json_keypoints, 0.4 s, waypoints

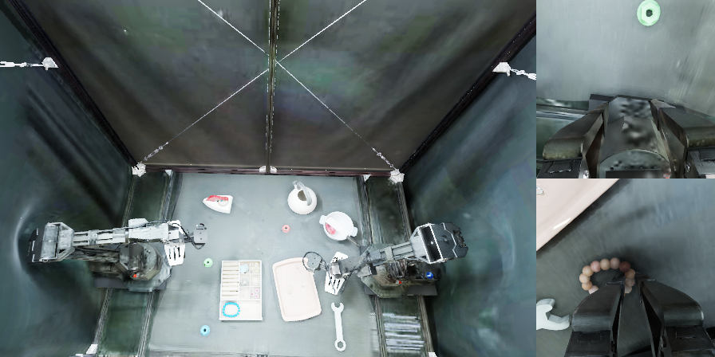R -34 -261 13, 0 0 -100, 93 -37 0, 8. L 35 318 131, 0 0 -100, -98 -22 0, 40. Camera -221 12 1251, 44 -1 -90, 2 -100 2
{"right": {"points": [-34.0, -261.1, 133.4, -46.7, -256.2, 13.4, -20.5, -266.8, 13.5]}, "left": {"points": [35.1, 317.7, 250.8, 6.3, 311.5, 130.7, 64.3, 324.7, 130.8]}}

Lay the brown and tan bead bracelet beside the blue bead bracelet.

{"right": {"points": [-36.0, -256.4, 183.6, -45.0, -253.4, 63.6, -26.4, -260.9, 63.7]}, "left": {"points": [35.1, 318.3, 250.8, 6.0, 311.9, 130.8, 64.5, 325.2, 130.9]}}
